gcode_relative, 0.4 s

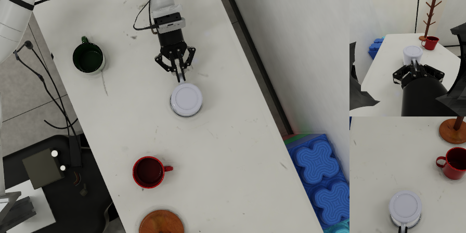R 579 144 81, 15 -92 -37, -99 -16 0, 14. Camera 545 -37 1493, 0 4 -100, 100 -10 0

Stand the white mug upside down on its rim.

G91 G1 X0.2 Y-0.1 Z-1.4 A-0.2 B-0.2 C0.0 S27.9
